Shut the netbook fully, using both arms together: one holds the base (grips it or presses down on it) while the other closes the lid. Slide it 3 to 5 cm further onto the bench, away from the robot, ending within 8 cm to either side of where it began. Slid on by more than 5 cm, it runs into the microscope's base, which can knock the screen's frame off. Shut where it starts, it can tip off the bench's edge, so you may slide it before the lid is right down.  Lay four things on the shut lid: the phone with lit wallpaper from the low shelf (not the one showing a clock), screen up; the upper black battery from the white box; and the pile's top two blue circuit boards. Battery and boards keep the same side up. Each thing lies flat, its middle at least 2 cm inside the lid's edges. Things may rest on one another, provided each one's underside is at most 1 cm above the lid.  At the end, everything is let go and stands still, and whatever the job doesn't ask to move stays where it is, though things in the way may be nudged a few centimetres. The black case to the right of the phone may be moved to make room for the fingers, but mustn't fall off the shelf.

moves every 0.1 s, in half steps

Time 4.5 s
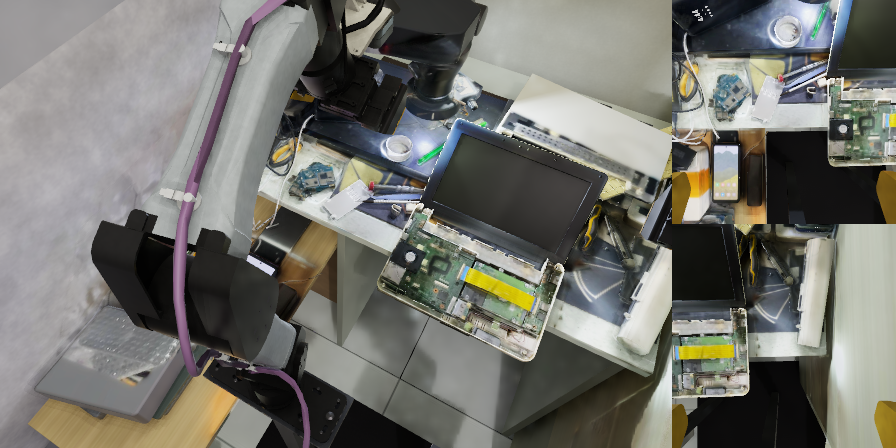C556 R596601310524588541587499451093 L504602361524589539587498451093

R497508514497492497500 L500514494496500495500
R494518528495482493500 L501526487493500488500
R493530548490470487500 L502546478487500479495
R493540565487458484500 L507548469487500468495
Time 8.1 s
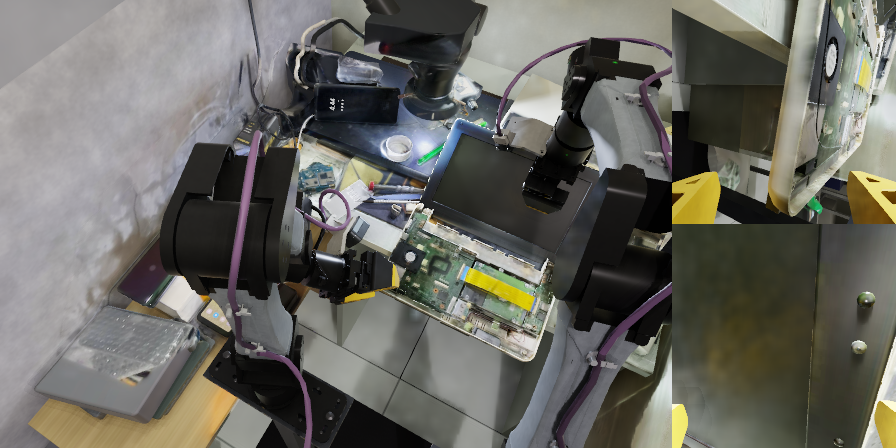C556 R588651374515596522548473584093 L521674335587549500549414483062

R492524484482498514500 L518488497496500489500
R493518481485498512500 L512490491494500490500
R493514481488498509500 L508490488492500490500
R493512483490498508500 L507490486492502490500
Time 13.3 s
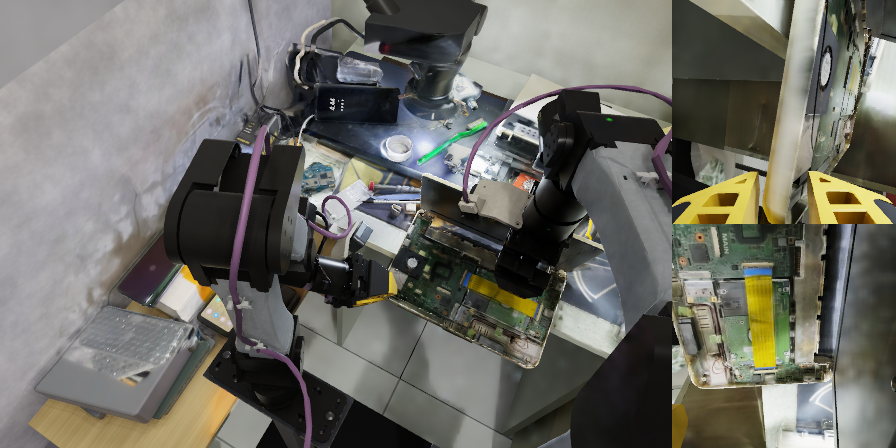C556 R565640332507599512548486587093 L523674332589545498544411488020

R463530433486504508500 L501498513
R470528447490504506500 L501498513
R480522454491504506500 L507496512506498500490
R489512468493504505500 L514494514504496500490
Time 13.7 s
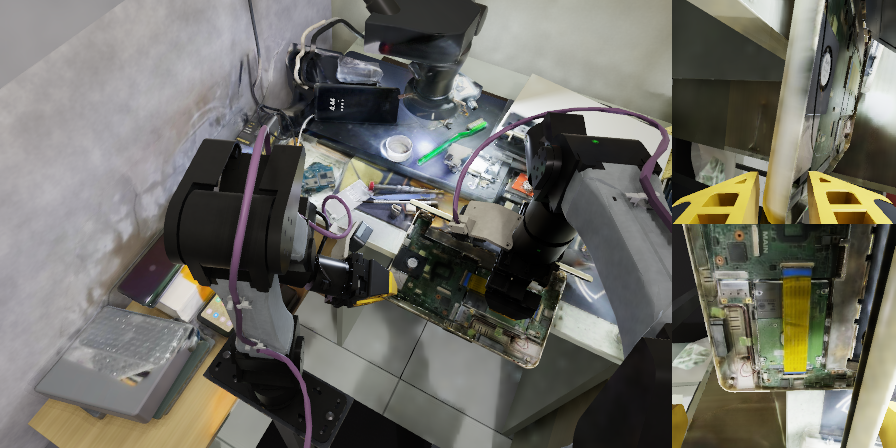C556 R561644325505600508548491587093 L523674333589545498544411487020

R509498486497504503500 L526494518506494500490
R525492492 L533492519504492500490
R536488499 L539494521503488501490
R539486502 L537496524501484502490
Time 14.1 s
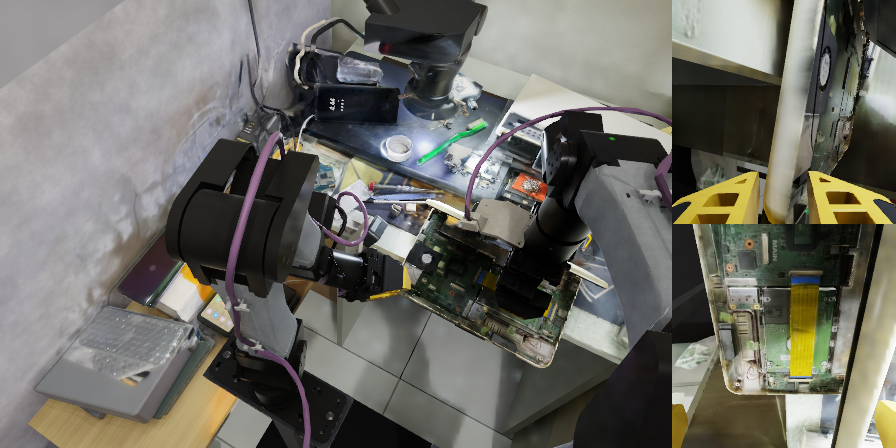C556 R565643326504600507550492586093 L530672334590544497543411484020

R527490502 L523498521501484502490
R523492499 L518502525499482503490
R521492498 L516504524499482503490
R525492499 L516508524499482503490
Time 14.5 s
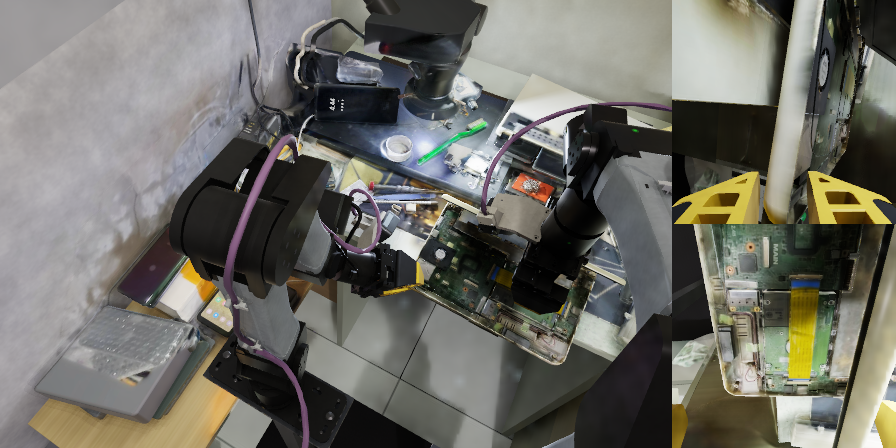C556 R569642327504600507550492586093 L534671336590543498542411484020

R518494497 L509510522500482504490
R514494497 L505510524500482506490
R513494499 L503510525502482506490
R516494498 L507510528502482506490
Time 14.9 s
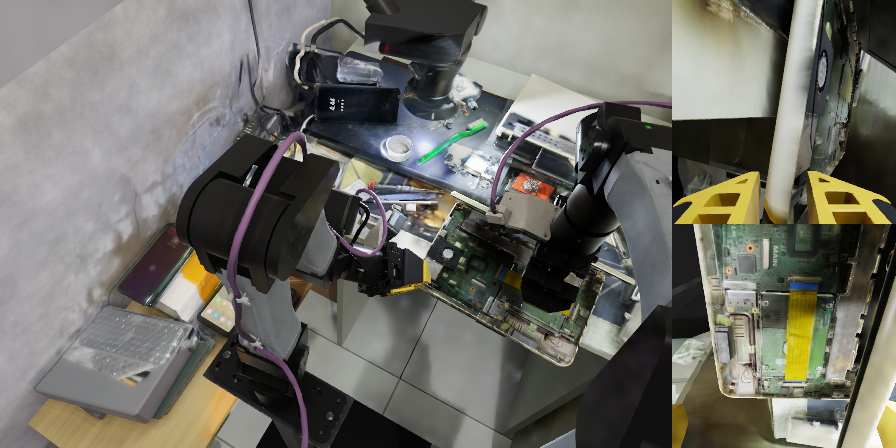C556 R572642327504600507549492587093 L537671336591542497541410486019

R516494498 L505510528503482507490
R514494499 L505510528503482507490
R513494499 L504512531503482507490
R508494499 L499512530505482507490
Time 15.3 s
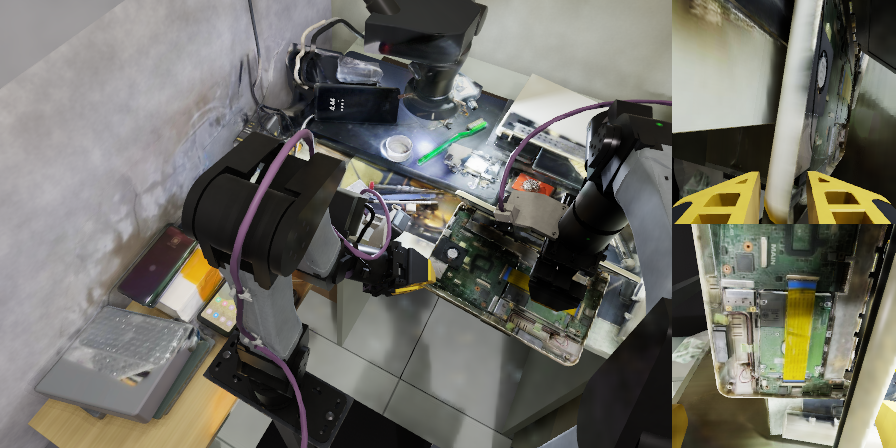C556 R574641327504600507549493587093 L539671336591542497541410487019

R505496496 L497512531506482509490
R502496495 L495512530506482509490
R502496495 L495512530506482509490
R502496495 L495512530506482509490
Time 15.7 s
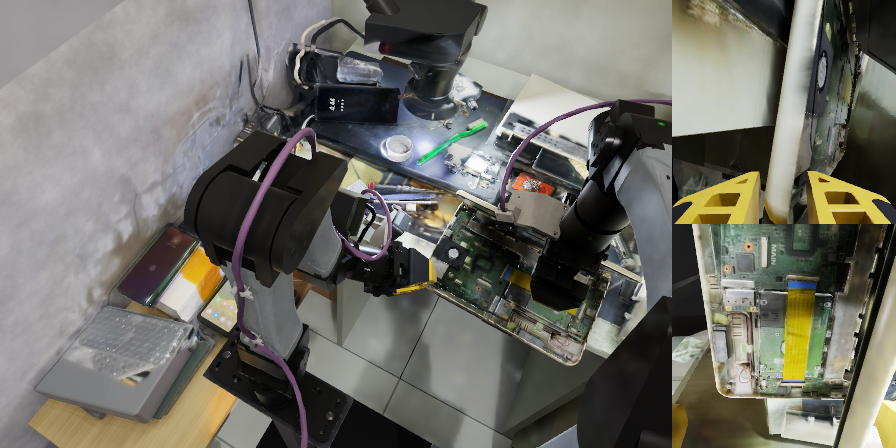C556 R575641327504600506549493587093 L539671336591541497541410488019

R502496495 L493512531506482509490
R501496497 L493512531506482509490
R499496498 L492512529506482509490
L494512528506484509490
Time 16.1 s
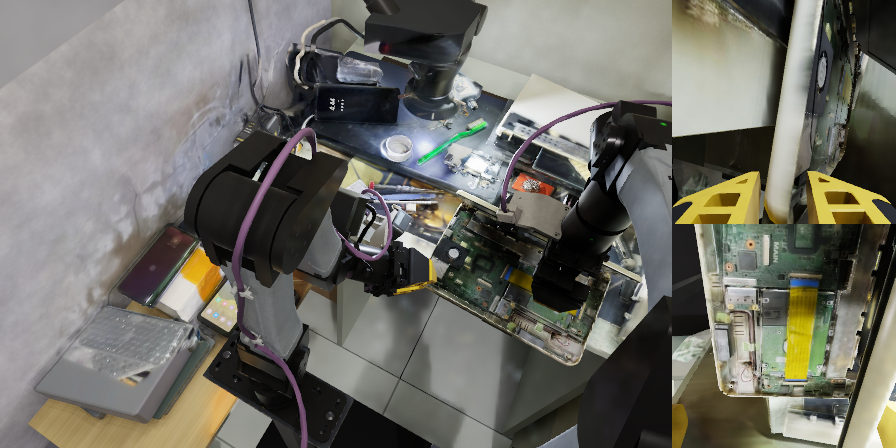C556 R575641327503600506549493587093 L539671336591541497541410488019

L494512528506484509490
L494512528506484509490
L492512529506482509490
L492512529506482509490
L494512528506484509490
L493512526506484509490
L493512526506484509490
L493512526506484509490
R502498499 L495512526506480509490
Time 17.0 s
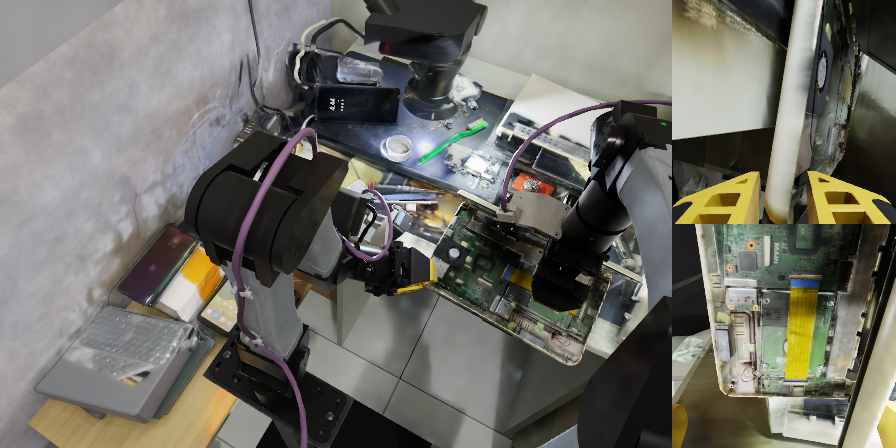C556 R575641327503600506549493587093 L539670336591541498541410487019

R503498501 L498512527506476509490
R504498500 L499512524504474509490
R504500500 L498514522502472510490
R504502500 L495516521501472508490
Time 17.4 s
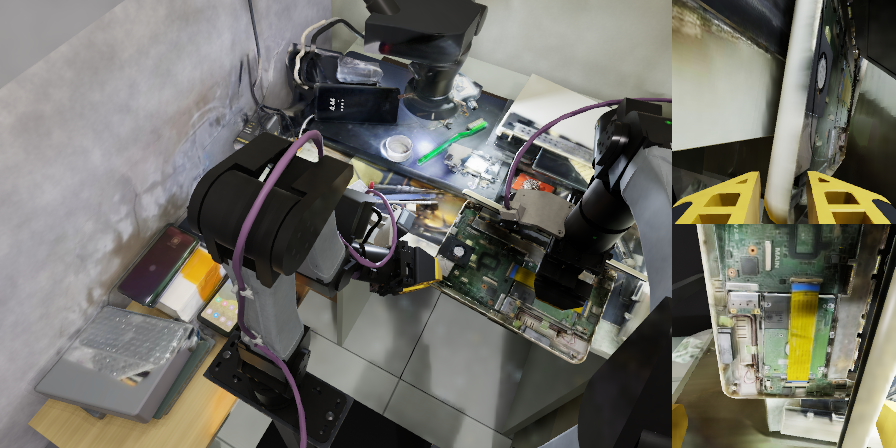C556 R576640327504600507550492586093 L541670337591541501541410487019

L494516522501470508490
R500504500 L490516523501472508490
R500504500 L488516524502474510490
R500506500 L486516525502476510490
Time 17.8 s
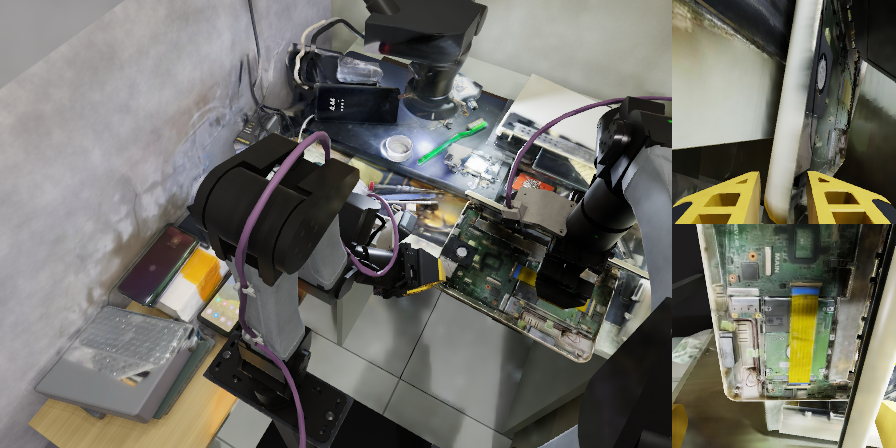C556 R576640328504600508550491586093 L542670336591541504541410488019

R499506498 L484516526502478510490
R499506498 L484518524502478510490
R499508498 L484518524500478511490
R499506498 L483518522500480511490
R499508498 L483518522500480511490
R499508498 L483518522500480511490
R499508498 L483518522500480511490
R499508498 L483518522500480511490
R499508498 L483516522500480511490
R499508498 L483518522500480511490
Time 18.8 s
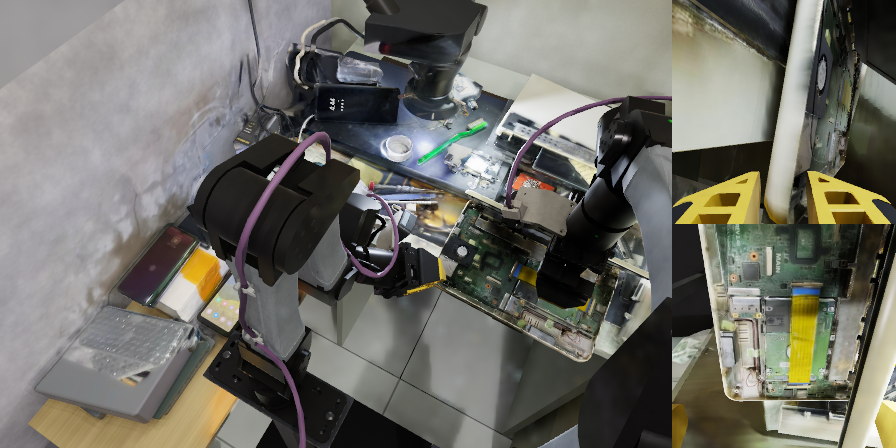C556 R576640328504600508549491587093 L542670337591541505541410489019

R499506498 L485518521500482511490
R499506498 L485516521500482511490
R499506498 L484518519500482511490
R499506498 L484518519500482511490
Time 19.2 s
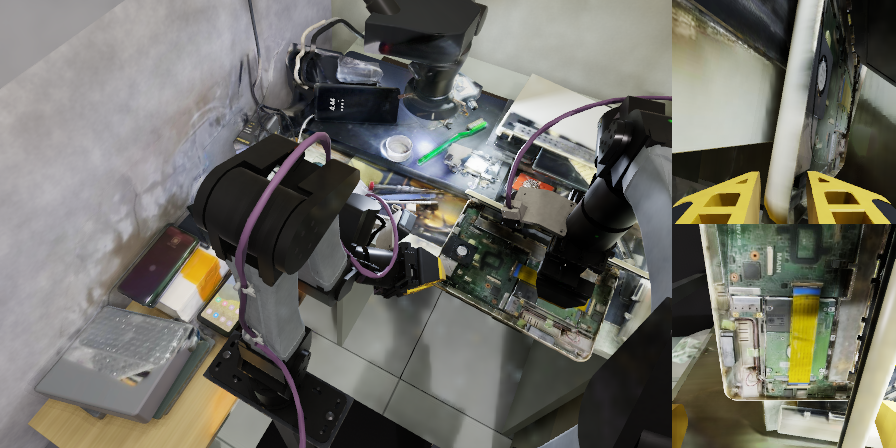C556 R576640328504600508549491587093 L542670337591541506541410489019

R499506498 L484516519500484511490
R501506497 L486518519500484511490
R501506497 L486518519500484511490
R501504497 L486518519500484511490
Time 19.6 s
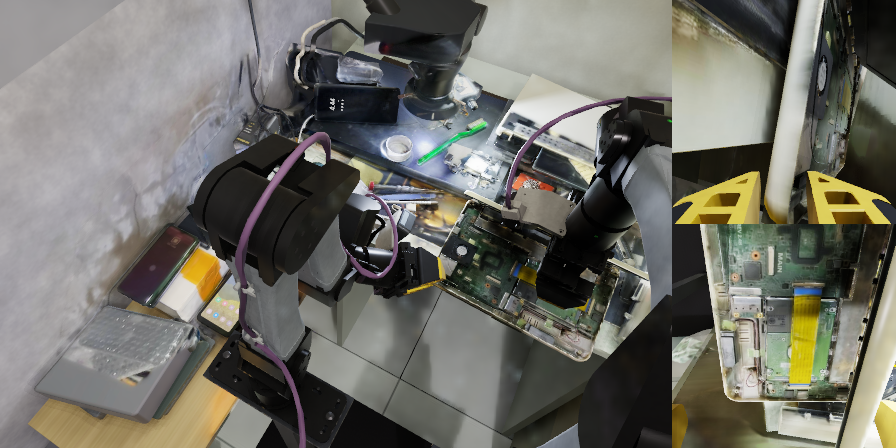C556 R576640328504600507549492587093 L542670337591541506542410489019

R501504497 L486518519502484510490
R501504497 L486518519500484511490
R501504497 L486518519500484511490
R501504497 L485518517500484511490
R492520480 L485518517500486511490
R485534463496500501500 L486520514500488511490
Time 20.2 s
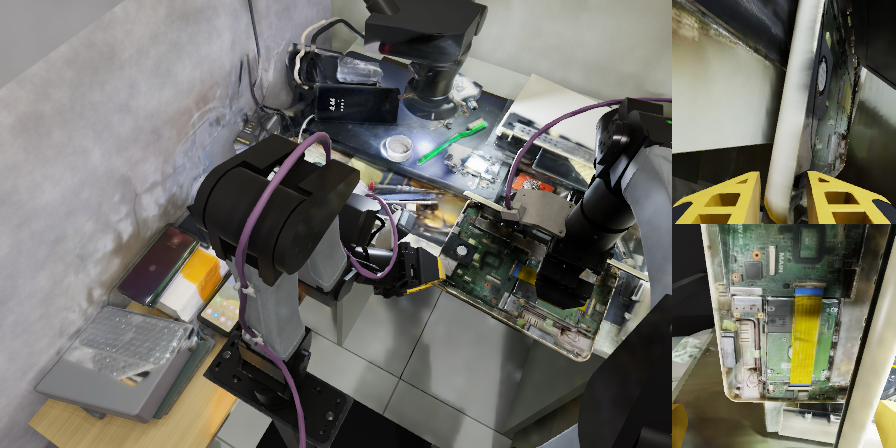C556 R576641328503600507549492587093 L542670337591541506542410489019

R481542458 L485520512500490511490
R484534465498500501500 L487522510502490510490
R489522483 L488522509502492510490
R492518490507500497500 L488524507500494511490
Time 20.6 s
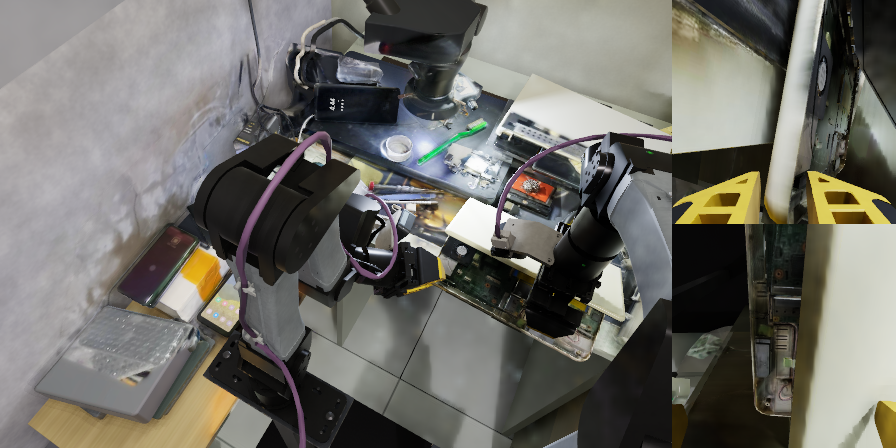C556 R573649320500600499549501587093 L542670337591541506542410489019

R491520493509500496500 L489526504500496511490
R493522494509502496500 L488526503500498511490
R494524496509502496500 L489528500500498511490
R493524498509502496500 L488528498499500509490
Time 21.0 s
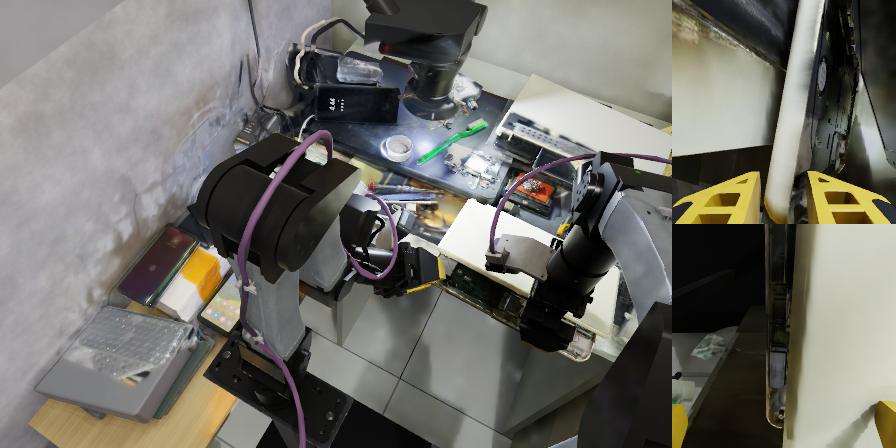C556 R572654317499600497549503587093 L542670337591541507541410488019

R495516504511502496500 L488526496497498510525
R497508510511502496500 L486524493497498510525
R499500513513502495500 L483516483497502508520
R500496515513502495500 L492496462497514499500
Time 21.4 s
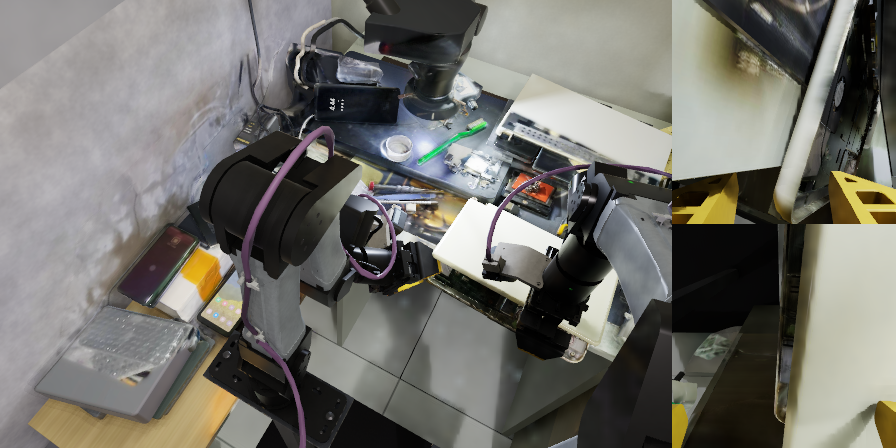C556 R572657315499600496549504587093 L540673341587547515548413491043

R499498513513502495500 L470478456497518497500
R499500513513502495500 L446468450495520498500
R498502512511502496500 L433458449496526500500
R497502510511502496500 L434462438492536501500
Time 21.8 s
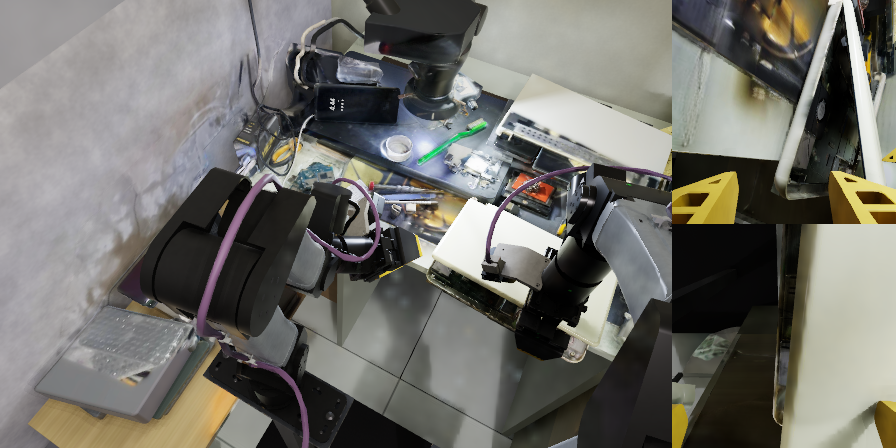C556 R572658316499600497549503587093 L530667346584548525551415489043

R497500510511502496500 L450474429486540501500
R495510509509502496500 L456472438487546505500
R495518509509502496500 L459464445490552508500
R495516509509502496500 L474460450493548503500
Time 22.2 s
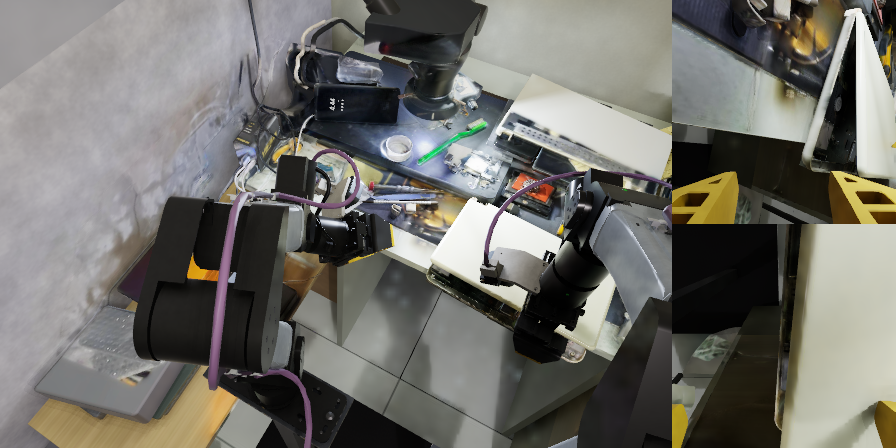C556 R571660315499600496549504587093 L519663350579558520561423483043

R495522509509502496500 L476460456495550504500
R495526509509502496500 L472464457494550507500
R495522509509502496500 L481468462493540503500
R496524510509502496500 L480466476498542507500
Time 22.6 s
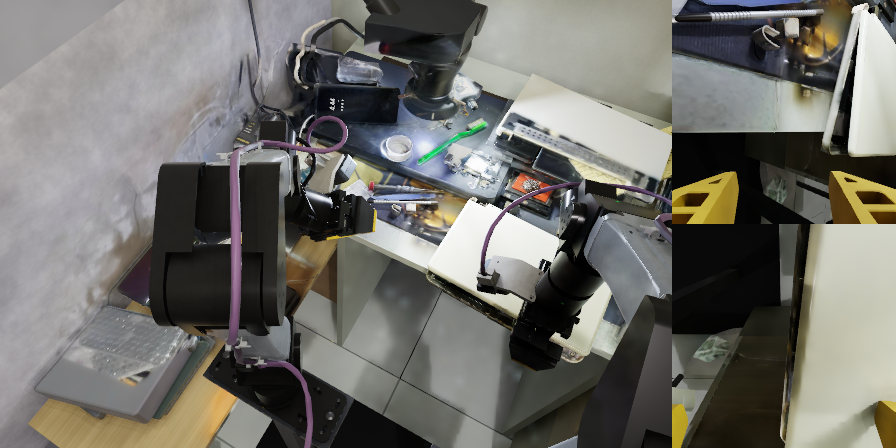C556 R571663314499600496549504587093 L511659353573567512567432470043

R494526513511502496500 L478468477499544509500
R494528513511502496500 L468468495501544514508
R495528515509502496500 L465470503505544517508
R497520514509502496500 L470478499505546517511
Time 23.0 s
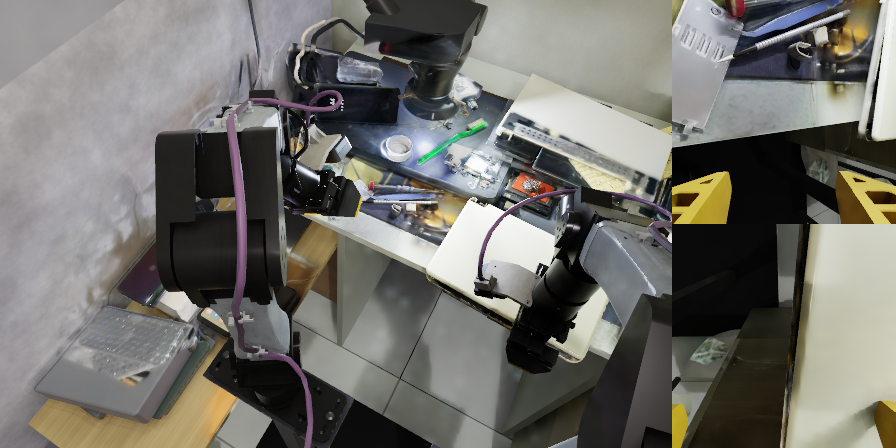C556 R571666314499600497549503587093 L503656361561579508573448455052

R497518514507500497500 L471486498503546518508
R496518512507500497500 L472492500501544519511
R496516510507500497500 L473494502501544519507
R496516510507500497500 L474494506501544519513
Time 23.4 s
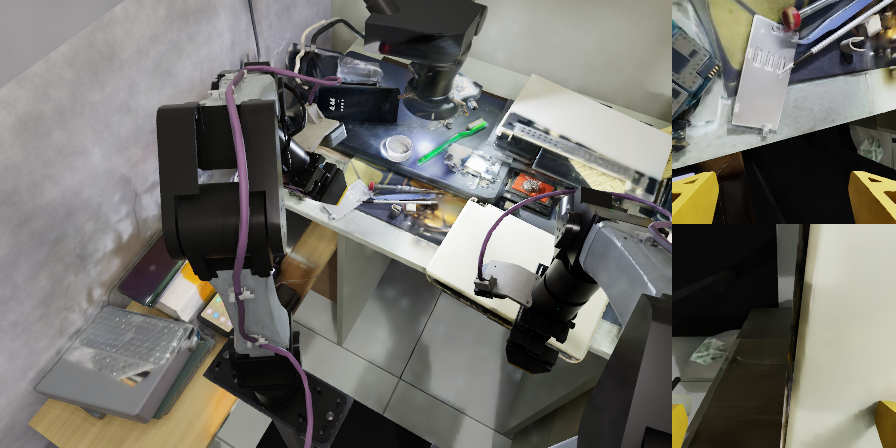C556 R571666314499600497549503587093 L494656370545589508573468440066

R496518510507500497500 L475498508501544519510
R496518510507500497500 L480502514501544519510
R496516510507500497500 L487508520501544519505
R496516510507500497500 L498516522500542517500
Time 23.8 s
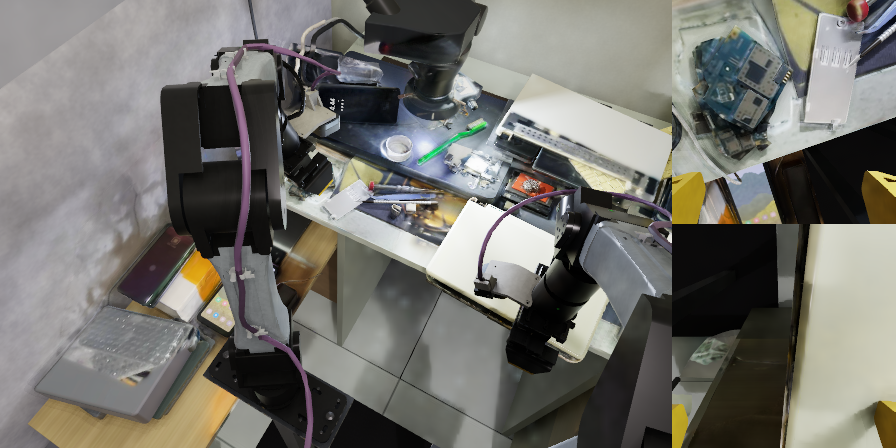C556 R571666314499600497549502587093 L486657379528595510569488429078

R496518510506502498500 L509520522499540513500
R496516510506500498500 L519520520499538509500
R496516510507500497500 L527514513498534501500
R496516510507500497500 L531512507497528497500
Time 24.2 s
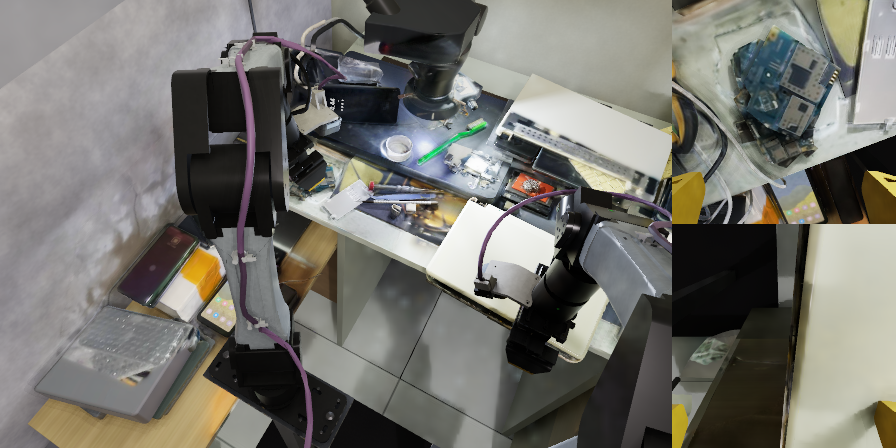C556 R571666314499600497549502587093 L483660385517598511563498422078

R496516510506502498500 L534510504495526493500
R496516510507500497500 L538512502493524492500
R496516510507500497500 L540512499492524490500
R496518510506500498500 L540512497492524490500
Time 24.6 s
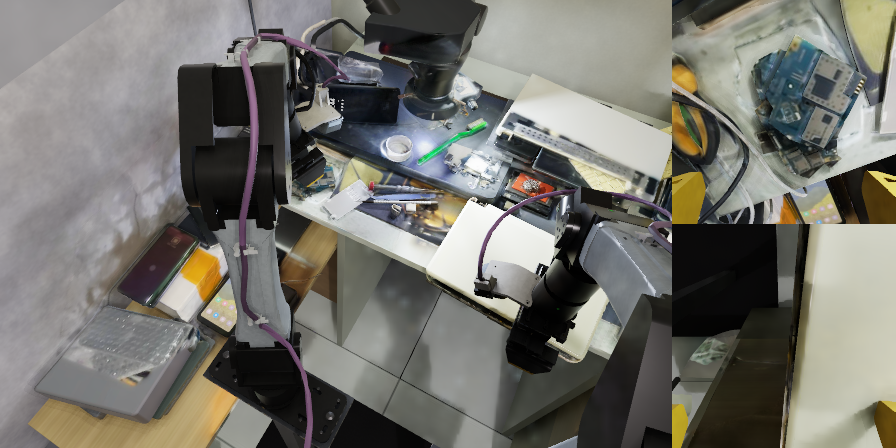C556 R571666314499600497549502587093 L483661389513598513560503420078

R496516510507500497500 L541512495492524490500
R496516510507500497500 L541512495491522488500
R496516510506500498500 L540512493491522488500
R496516510506500498500 L540510486489520487500
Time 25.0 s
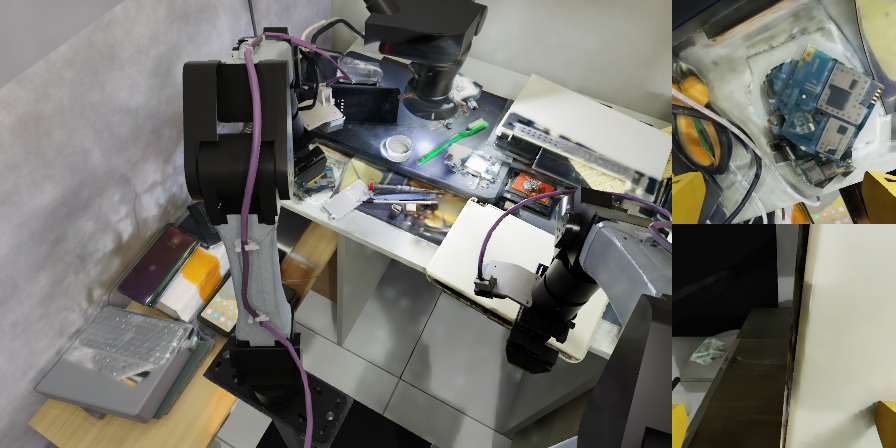C556 R571666314499600497549502587093 L483662392510598515558506419078

R496516510507500497500 L539508480488520485500
R496516510507500497500 L541506477487520484500
R496516510506500498500 L541506477487520484500
R496516510506500498500 L541506477487520484500
